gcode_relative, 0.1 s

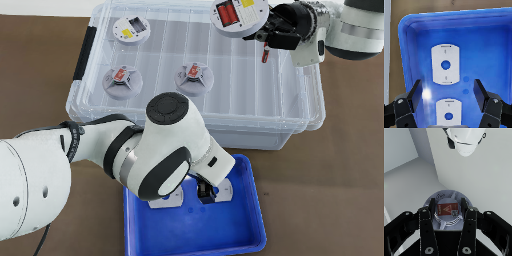R 471 -34 452, -54 72 44, -76 -64 11, 45. L 327 0 92, 4 -23 -97, -99 -13 -1, 76. Camera 1 13 910, 50 4 -87, 7 -100 -1

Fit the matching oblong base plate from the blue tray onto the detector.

T1 G91 G1 X0.0 Y0.0 Z0.0 A0.0 B0.0 C0.0 S5.2
T2 G91 G1 X0.1 Y-0.6 Z-7.7 A0.2 B0.3 C-0.3 S75.9
